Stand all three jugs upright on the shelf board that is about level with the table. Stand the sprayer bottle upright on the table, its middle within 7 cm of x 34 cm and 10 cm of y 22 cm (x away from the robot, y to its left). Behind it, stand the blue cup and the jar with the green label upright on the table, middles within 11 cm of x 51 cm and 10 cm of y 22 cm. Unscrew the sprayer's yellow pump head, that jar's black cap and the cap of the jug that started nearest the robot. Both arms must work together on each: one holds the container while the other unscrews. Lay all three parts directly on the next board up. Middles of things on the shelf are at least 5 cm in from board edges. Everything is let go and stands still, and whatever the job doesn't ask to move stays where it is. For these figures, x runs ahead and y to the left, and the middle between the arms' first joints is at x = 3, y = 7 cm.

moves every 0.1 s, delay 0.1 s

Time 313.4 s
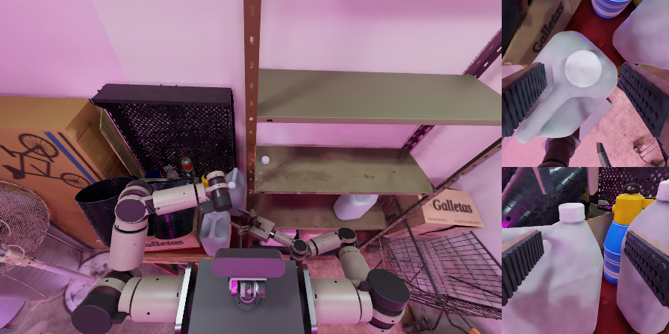C551 R484718353413514548549502587066e614726330 L465711359487598516579500562060e419633319

R481494498501501500500e474517488 L512485517501526500500
R491498500 L512489518501529500500
R498499499 L512491519501530500500
Re497511492 L511492520501530499500
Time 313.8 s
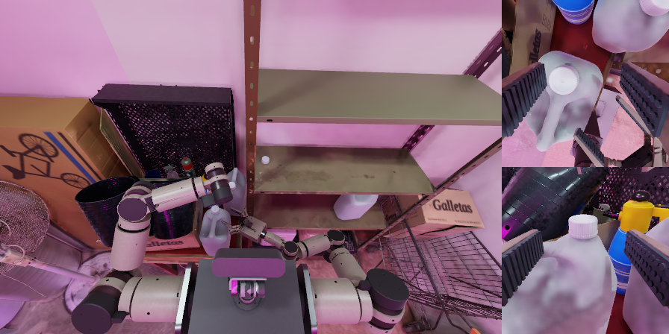C551 R477716352414514550550501586066e603729329 L471704366494597522597500525060e419635321

Re496514489 L510493520501531499500
L508493520502531500500
L507493520502530499500
L506494519502530498500
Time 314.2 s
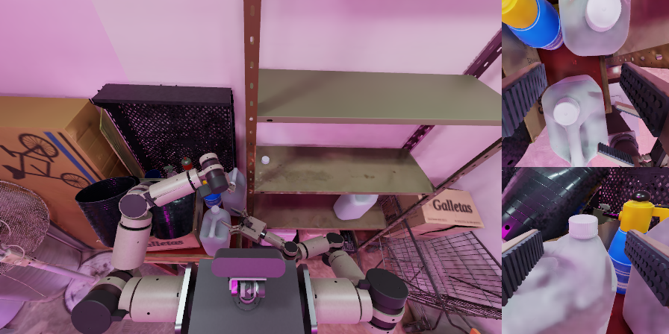C551 R477716352414514550550501586066e602732327 L475700375507597524597499476060e417639325

Re497511490 L506495519503530498500
Re496512490 L505495520504530498500
L504495520504531498500
L503496514502522499500
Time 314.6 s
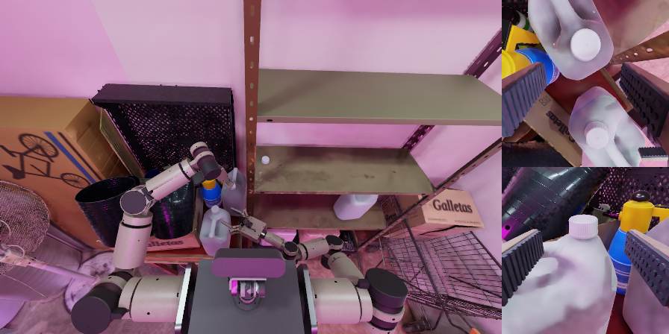C551 R477716352414514550550501586066e602734325 L477698383519595523578500438060e415643329

L503498508501512499500
L502500503500506499500
Re498506495
Re498505496
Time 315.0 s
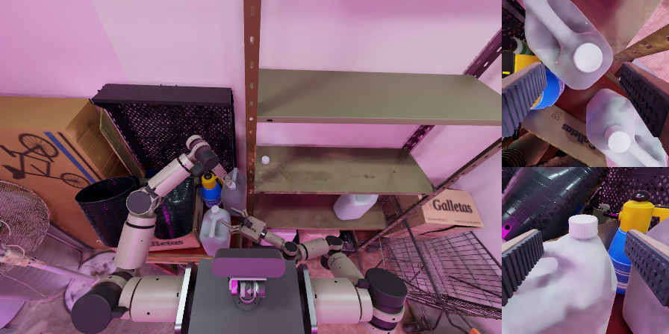C551 R477716352414514550550501586066e601734325 L478697387526595520561500421060e417647331

hold
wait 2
R494501503 L503507501
R488502506 L505514502
R482503510 L507522502
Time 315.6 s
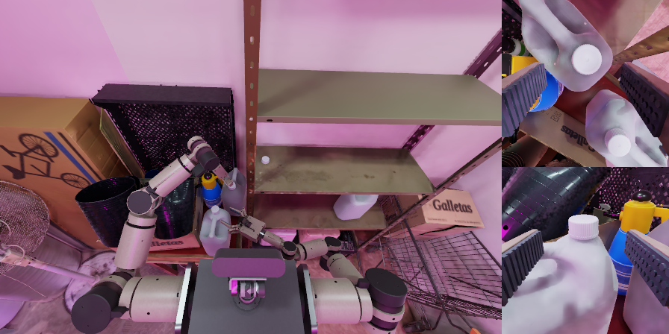C551 R475717353414514550550500586066e599735324 L479699388526595520561500421060e417648332

R478503512 L509527503
R477503513 L507525503
R476503513 L506523504
R483503509 L504516503
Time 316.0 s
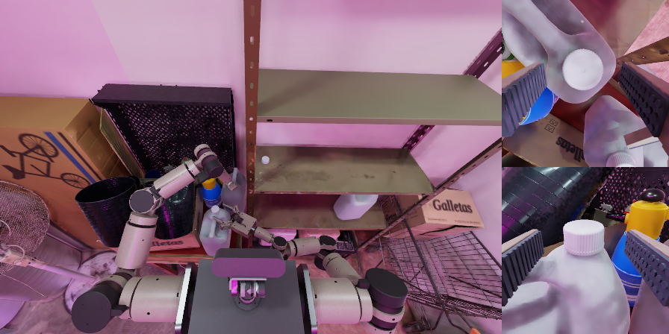C551 R465718359414514550550500586066e593733324 L483710389526595520561500421060e416652334

R490502505 L502510501
R495500502500500500460 L501505501500500500460
R499499500500500500460 L500501501500500500460
R500500500500500500460e498504496 L499500500500500500460
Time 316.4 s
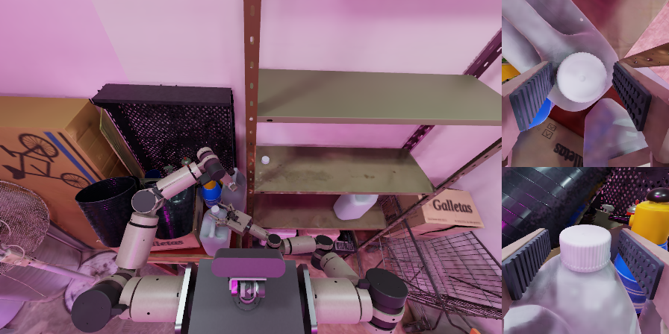C551 R461719361414514550550500586056e589732324 L484713390526595520561500421049e416654335

R500500500500500500463e498504496 L500500500500500500462
R500500500500500500463 L500500500500500500462
R500500500500500500463 L500500500500500500462
hold
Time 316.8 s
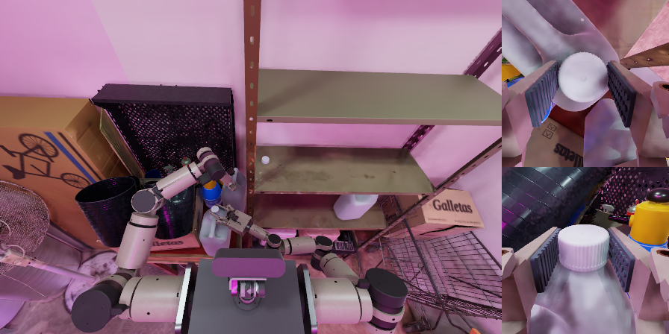C551 R461719361414514550550500586038e589733323 L483713390526595520561500421039e416654335

hold
hold
hold
R500496500 L500496500
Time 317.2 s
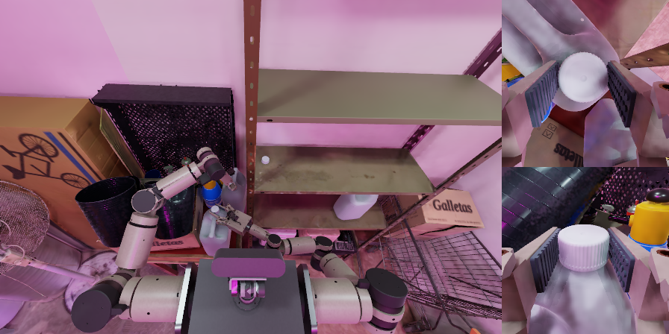C551 R461719361414514550550500586038e589733323 L483713390526595520561500421039e416654335

R500491500 L500493500
R500491500 L500493500
R500492500 L500493500
R500496500 L500496500
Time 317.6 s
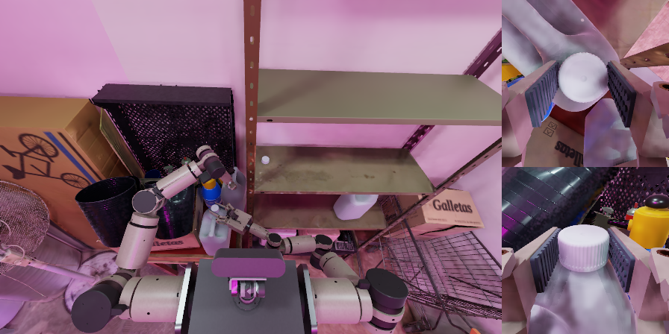C551 R461716361414514550550500586038e589731324 L483711390526595519561500421039e417653334

hold
hold
hold
R514500495500497500490
R528500490500495500490
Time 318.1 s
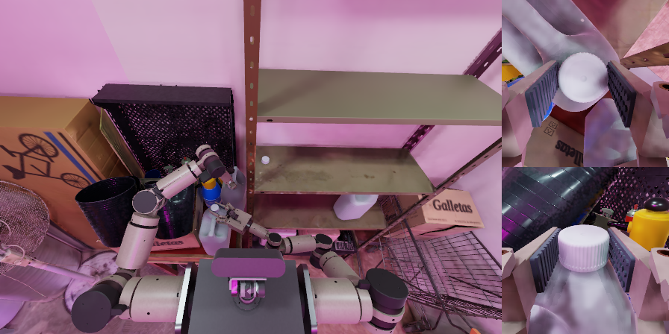C551 R462715360414514549549500587038e591731325 L483710390526595519561500421039e417653334

R544500487500493500490 L498500490499500500490
R556500482500490500490 L496500480497500501490
R560500483500490500490 L494499471495499501490
R560501484500490500490 L493500463494498500490
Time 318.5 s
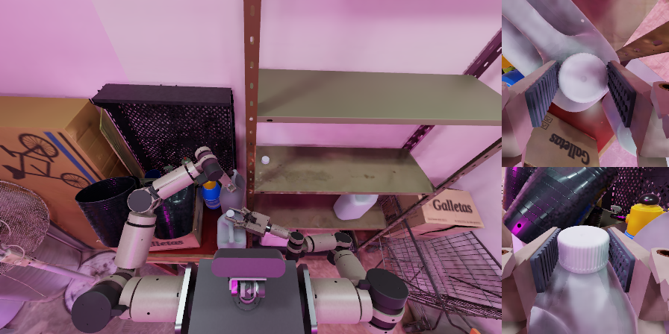C551 R483715352408514537537501593038e615730327 L482710383525595516561497421039e413651334

R560501483501490499490e574485485 L494500465496494500490
R560501483501491499490e575473480 L496500470497489501490
R559499482500490500490 L499500474498483500490
R560503485500491499490 L502501477499478500490
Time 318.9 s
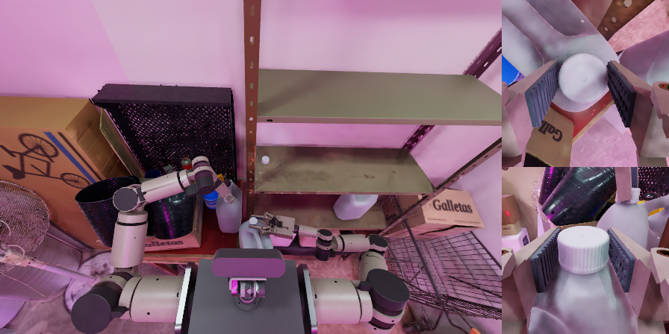C551 R505714344403513522522500597038e645722322 L480711370523596513569493428039e406646333

R566508483500492498490e561471449 L501501478500476501490
R563505488500496498490 L502501479501476500490
R561505490500500499490 L503501479500476500490
R560507494500505500490 L502501479500475501490
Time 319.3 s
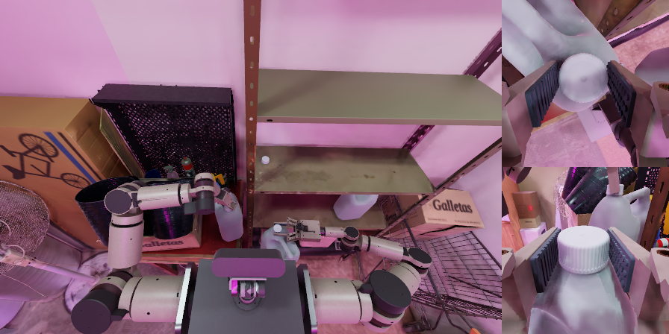C551 R535716335401514510510500599038e672707300 L481711358517596520593492463039e407638326

R555508502499507500490e520495436 L502504484501481500490
R551508511499509500490e512492447 L501507489501487500490
R543507525500511500490 L500507495500493501490
R535507537500511499490 L500506499
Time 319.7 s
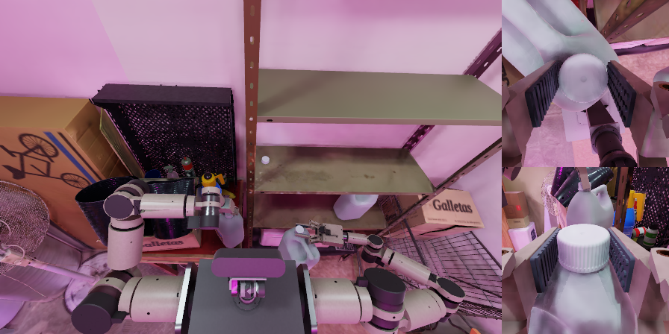C551 R559718338403513521522500598038e680703275 L482713352510596524599492488039e412633321

R530506543500512500490 L500503500
R527504547500513500490
R526504548499512500490
R526504549500512500490e496513508
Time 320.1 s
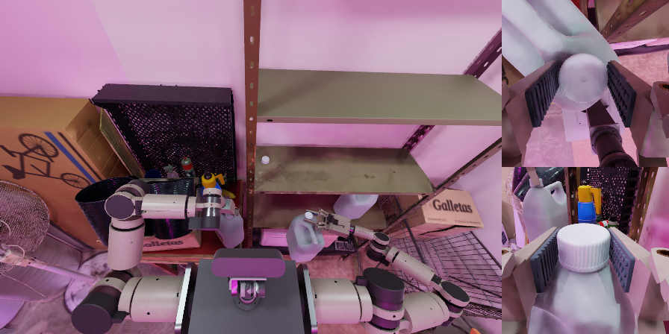C551 R572721358409514539540500592038e681703273 L482714352510596524599492489039e412633321

R526504548500512500490e496514508
R526504548500512500490
R526503548500512500490
R526503548500512501490
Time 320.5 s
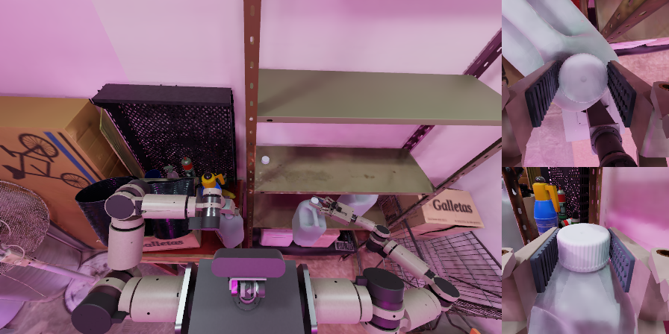C551 R585723380418514556557500582038e679708278 L482714352510596524599492489039e412633321

R527504548500512500490
R526504548500512500490
R523504544500511500490
R521506540500510500490
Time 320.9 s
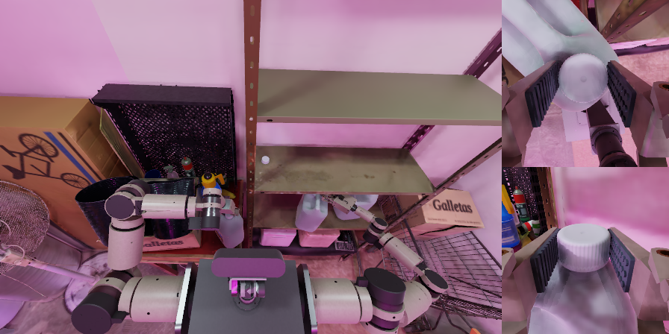C551 R597725401431514570571500570038e676712285 L482714352510596524599492489039e412633321

R514510528500506500490
R507513515500503500490
R504510508
R501507503
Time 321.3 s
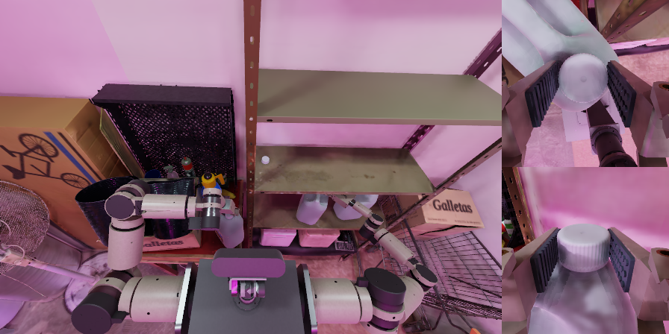C551 R602729412437514576577500564038e673715290 L482714352510596524599492489039e412633321

R501504501
hold
hold
hold
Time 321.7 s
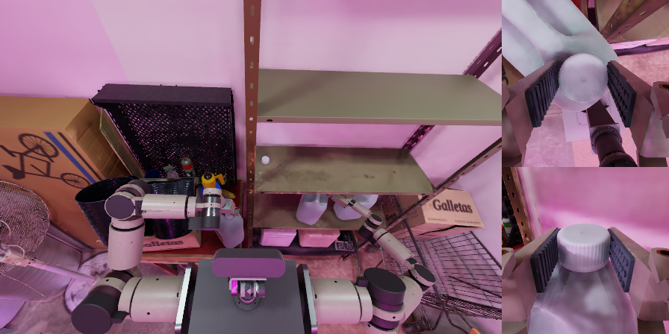C551 R603731413437514576577500564038e673716290 L482714352510596524599493489039e412633321

R500500500500500500527 L500500500500500500522
R500500500500500500527 L500500500500500500522
R500500500500500500524 L500501500500500500519
R500500500500500500507
hold
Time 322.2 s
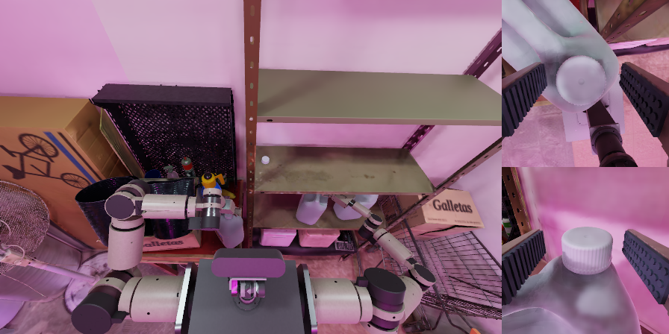C551 R603731413437514576577500564063e673716289 L482714352510596524599493489060e412633321

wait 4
R506498493 L499490497
R512496485 L498480495
R514494475501498500500 L494473500501501500500
R513492467501497500500 L491470505501502500500
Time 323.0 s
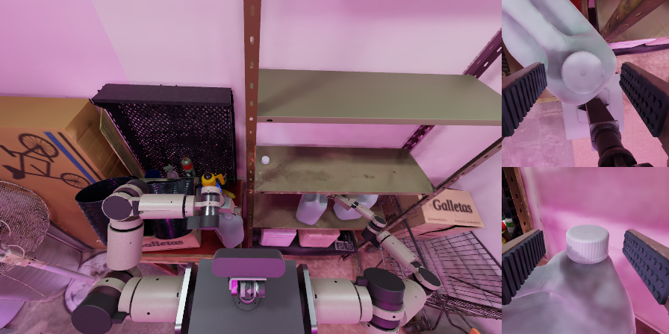C551 R606729408436514576577500564063e675714285 L481709351510596525599493489060e411631320

R499491460501494499500 L485478522502504501500
R484491454501491498500 L479487538504506502500
R479492452501489498500 L477492542504506502500
R476491451502488498500 L476494544504505502500
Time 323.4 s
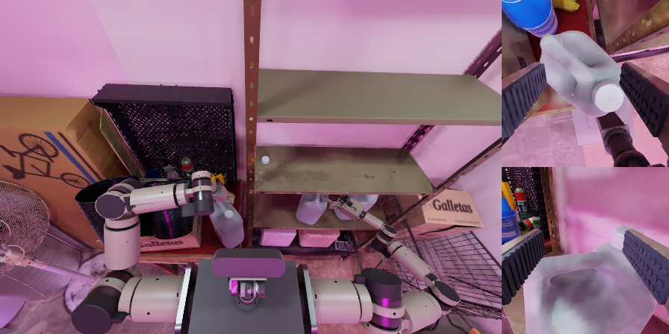C551 R603725389428514568568498573063e679708273 L473700363509595528598496481060e407632321

R476492452502489498500 L475497544503504502500
R475492451501488498500 L474499544501504502500
R473496455500487496500 L473501543499503501500
R470500458500486495500 L472504542498501501500
